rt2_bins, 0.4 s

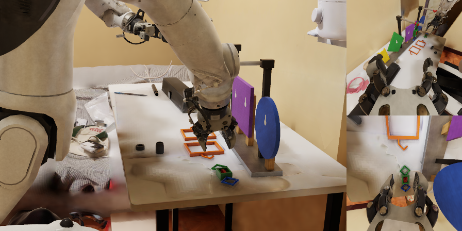R 417 -160 72, 13 43 -90, 98 7 18, 54. L 323 399 273, 61 -76 -23, -78 -63 2, 99. Camera 215 -1115 445, 10 95 -29, 99 -10 0

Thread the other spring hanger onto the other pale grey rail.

0 133 113 125 124 146 132 140 128 128 128 128 128 128 42
